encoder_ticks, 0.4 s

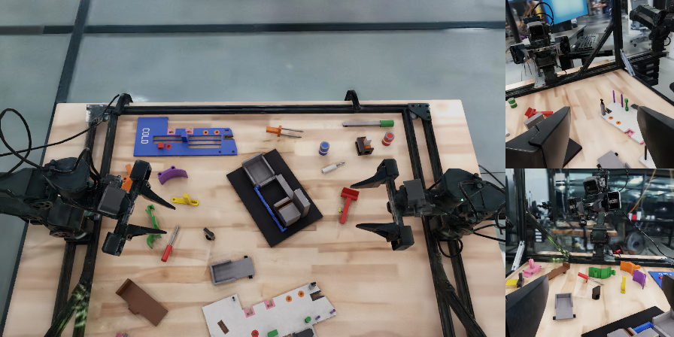R joints 0 14 2 14 -4 -2, -11 -204 224, -6 100 5, 100 6 4, 81. L joints -5 29 25 -6 10 10, -53 190 270, -25 -95 -17, -95 28 -15, 46. Camera -310 11 1041, 43 1 -90, 0 -100 -1
2052,2211,2073,2210,2007,2027,81,1993,2383,2327,1984,2164,2167,46

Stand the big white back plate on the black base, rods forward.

2052,2211,2073,2210,2007,2027,81,1975,2513,2431,1931,2179,2216,46
